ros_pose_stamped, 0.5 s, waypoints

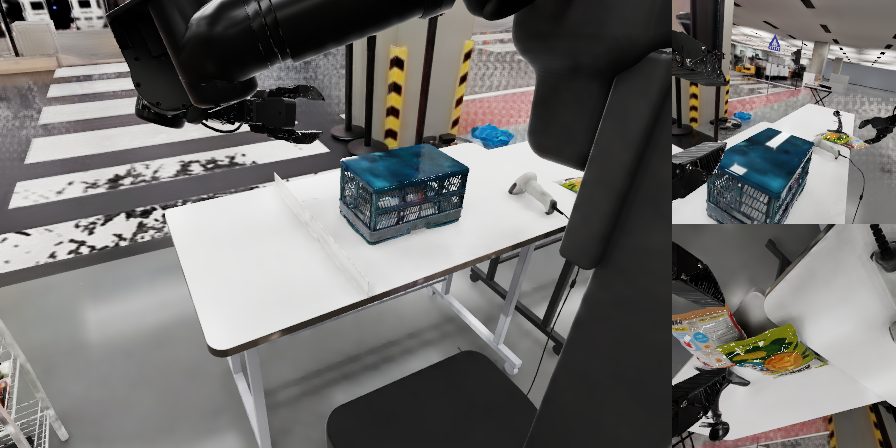R 178 -646 110, 51 -50 -70, 50 -48 72, 68. L 440 203 357, 25 -93 -27, -26 21 -94, 63. Camera -361 584 660, 74 -39 -55, -47 -88 1
right_pose: {position: {x: 0.1779, y: -0.6463, z: 0.1096}, orientation: {x: 0.848, y: 0.360, z: 0.149, w: 0.359}}
right_gripper: {position: 0.0682}
left_pose: {position: {x: 0.4402, y: 0.2028, z: 0.3565}, orientation: {x: -0.183, y: 0.777, z: -0.602, w: 0.018}}
left_gripper: {position: 0.0626}

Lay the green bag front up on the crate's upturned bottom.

right_pose: {position: {x: 0.2546, y: -0.6990, z: 0.0230}, orientation: {x: 0.752, y: 0.461, z: 0.155, w: 0.446}}
right_gripper: {position: 0.0700}
left_pose: {position: {x: 0.4403, y: 0.2028, z: 0.3566}, orientation: {x: -0.183, y: 0.776, z: -0.603, w: 0.018}}
left_gripper: {position: 0.0634}
